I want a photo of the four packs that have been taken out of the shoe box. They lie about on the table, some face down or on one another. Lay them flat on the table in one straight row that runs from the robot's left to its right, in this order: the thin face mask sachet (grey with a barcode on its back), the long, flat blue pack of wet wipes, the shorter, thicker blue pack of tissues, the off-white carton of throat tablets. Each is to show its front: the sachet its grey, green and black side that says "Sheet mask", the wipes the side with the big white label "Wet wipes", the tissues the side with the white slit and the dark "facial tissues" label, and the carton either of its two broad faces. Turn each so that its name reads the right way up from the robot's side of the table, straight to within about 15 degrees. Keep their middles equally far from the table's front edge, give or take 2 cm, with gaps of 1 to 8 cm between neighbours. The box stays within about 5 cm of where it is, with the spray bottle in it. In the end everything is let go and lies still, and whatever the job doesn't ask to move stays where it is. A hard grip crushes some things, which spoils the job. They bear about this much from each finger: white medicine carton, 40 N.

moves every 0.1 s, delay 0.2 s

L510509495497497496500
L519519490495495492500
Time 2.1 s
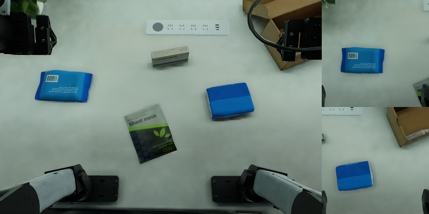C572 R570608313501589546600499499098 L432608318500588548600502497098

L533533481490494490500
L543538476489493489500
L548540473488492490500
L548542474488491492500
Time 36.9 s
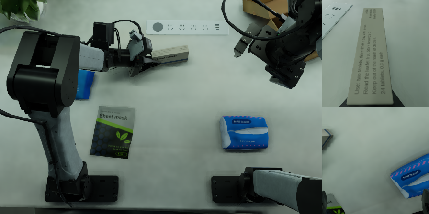C572 R553631314487597521582522447098 L497679346591539516518498402023

hold
hold
R497501512509512511500 L499487498495499500500
R493501524517524521500 L498476496491497501500
R496507523522536532500 L512462491481494501500
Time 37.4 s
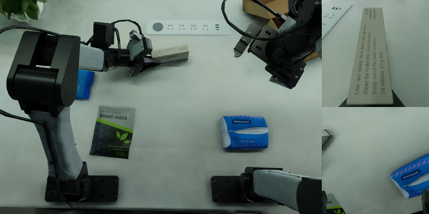C572 R553631314486597521581523446098 L497679346591539516519498402023

R497508521525541539500 L527449489475491500500
R500512515523539540500 L549447481469488499500
R501513512521534538500 L562453475465486498500
R501515507515524528500 L568464469461485498500
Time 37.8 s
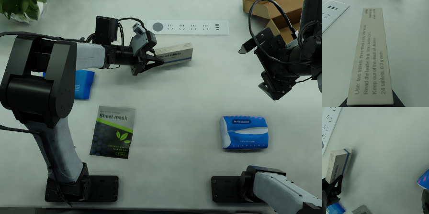C572 R554637316473586542548550428098 L502671342589543513523480405024

R502517500509517519500 L569472468460483499500
R500507502506508511500 L564476470464484499500
R500500504505504506500 L562474474469485498500
R499496506505501503500 L549470483482490497500
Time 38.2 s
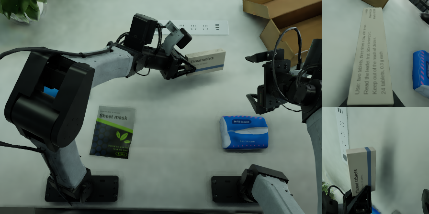C572 R555646314466574558511565425098 L525663328588548502531446422023

R499497504504500501500 L539468491491494495500
R499499502503500501500 L523472501498496495500
L511477508502496495500
L505480511504497496500
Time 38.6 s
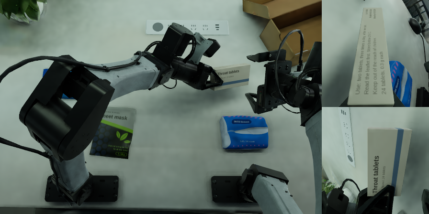C572 R556645315465571561508567426098 L541661317587550495537430439023

L505481510505498496500
L504481509506499496500
L505480509506499495500
L504482508506499496500
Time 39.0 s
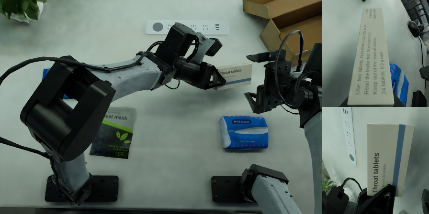C572 R555645316465570562507568427098 L542660318587550496538428442023

L503485506505500496500
L501488504504500497500
L501493502
L499497501
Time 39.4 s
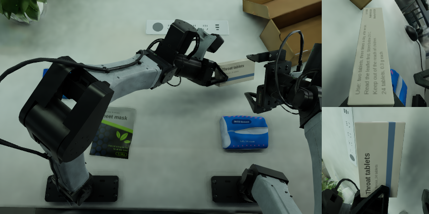C572 R555645316465570562507568427098 L543657319588547498536429439023

hold
L499502500
L499502500
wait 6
R496508507
R492515513500499499500
R492517516
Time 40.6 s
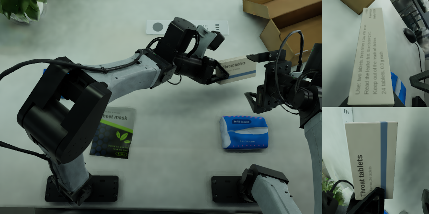C572 R555645316465570563507569428098 L543655320589546499536430438024

R493516518
R497511519502502498500
R498509518503502498500
R498507515502502498500
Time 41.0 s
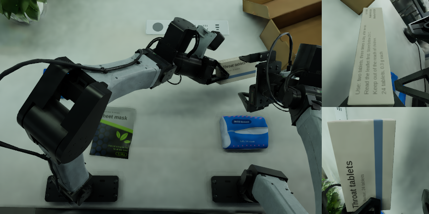C572 R552651318463571560508567426098 L543655320589546499535430438024

R498506513
R499504511
R499506510
R498507510
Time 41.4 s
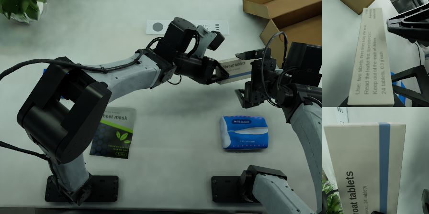C572 R551653322464570562508568427098 L543655320589546499535430438024

R497508510
R498506508501500499495
R500503506501501499495
R500501504501501499491
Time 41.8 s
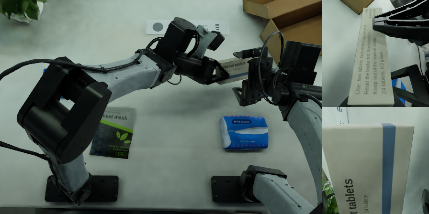C572 R550655324464570562508568427097 L543655320589546499535430438024

R500501504500501499491
R500502503500500499491
R500502503500500499491
R500501502500500499491
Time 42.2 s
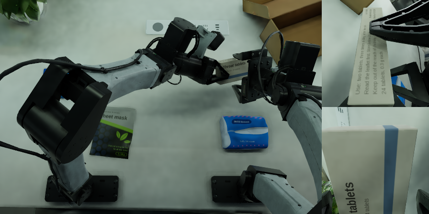C572 R550655324464570562507569428086 L543655320589546499535430438024

R499500502500500499491
R500500501500500499491
R500500501500500500491
R501499501500500500491
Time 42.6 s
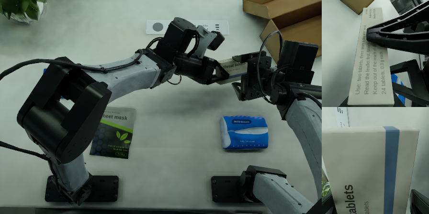C572 R550656325465570562508568427072 L543655320589546499535430438024

R501499501501500500491
R500499501501500500491
R500499500500500500491
R500499500500500500495
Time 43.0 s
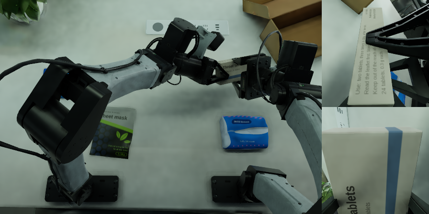C572 R550656325465570562508568428061 L543656320589546499535430438024

R500499500500500500495
R500499500500500500495
R500499500500500500506
hold
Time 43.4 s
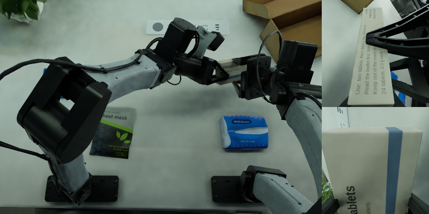C572 R550656325465570562508568428060 L543656320589546499535430438024

hold
L500500500500500501530
L500500500500500501530
L500500500500500501518
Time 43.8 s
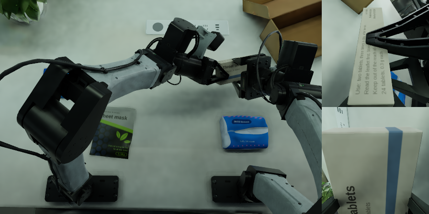C572 R550656325465570562508568428060 L543656320589546499535430438030

hold
hold
hold
hold
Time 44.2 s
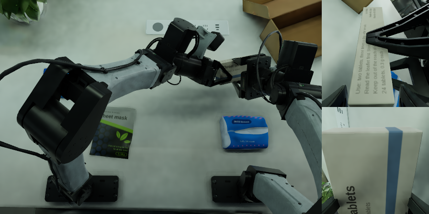C572 R550656325465570562508568428060 L543656320589546498535430438053

L501498501
L501498502
L501498502
L487496497499501501500
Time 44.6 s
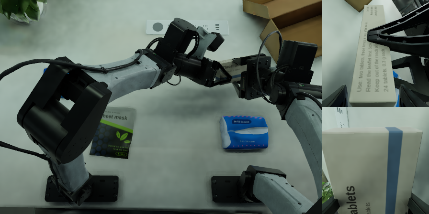C572 R550656325465570562508568427060 L543656320588547498536430438053

L473494492497502502500
L461482491495501502512
L455469490494501502512
R514507481491503494500 L470451491496501501539
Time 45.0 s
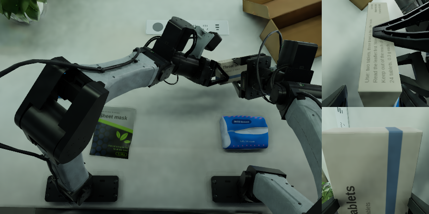C572 R550656325465570562508568427060 L539656320587548498537430439056

R528515461482506487500 L485441491496501500533
R544512446475508482500 L499440495500502498517
R555508437471509480500 L504446497503502496500
R560505436469507481500 L502469494501502497500
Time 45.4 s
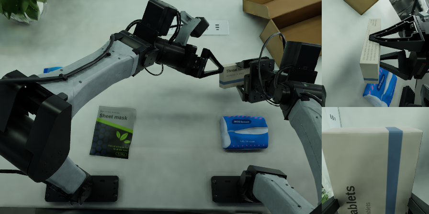C572 R555656320472577558508562422060 L531641321587549499539430440097

R559504435468505483500 L500487492
R558508436467502487500 L498495492
R557511439466501490500 L499494493
R558518444467500494500 L499494493
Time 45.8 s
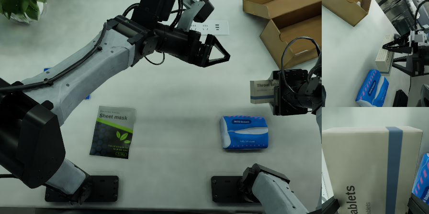C572 R576654306495591541506541409060 L532631322588547501538431438097

R558523449470500497500 L500493493
R547533461477500500500 L500493494
R536540473483500501500 L499495496
R518541486491499501500 L499498497
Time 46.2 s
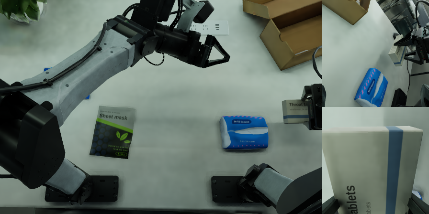C572 R597659292503599513499513401060 L532631322588547500537430438097

R507540494496498500500 L500501498
R498537494497498501500 L500503499
R497534493497499501500 L499503500
R497531493497499501500 L499503500
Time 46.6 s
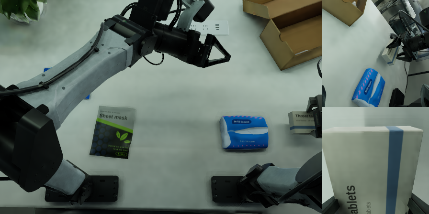C572 R603670288502600505498505400060 L532629321589546499535430438097

R496529492497499502500 L500503500
R494526491496499502500 L500502500
R492524489495499503500
R492519489495499503500
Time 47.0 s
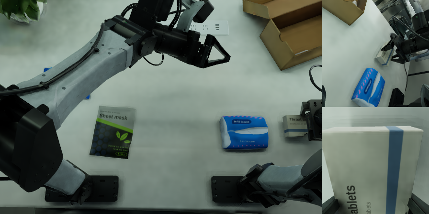C572 R603677288502600504498504400060 L532630321589546499536430439097

R493514490495499503500
R494510490496499503500
R493509490496499503500
R492509490496499503500
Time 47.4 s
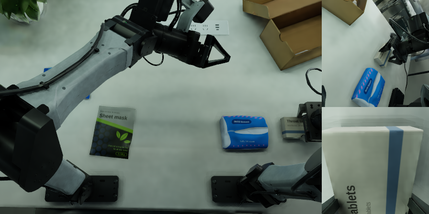C572 R603680288501600504498504400060 L532630321589546499536430439097

R492508490496499503500
R493508490496500503500
R496505493497500502500
R496504494497500502500
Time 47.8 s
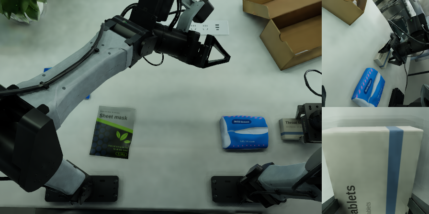C572 R602682287500600503499503400060 L532630321589546499536430439097

R496504494497500502500
R496504494497500502500
R497504494
R497504495
R497504495
R497504495
R497504495
R497504495
R497504495
R497504495
R497504495
R497504495
R497503495498500501524 L481513501488488509500
R497503495498500501524 L462526503476476517500
R498501497499500501514 L438535502467463524500
R502496502 L420536504463454527500
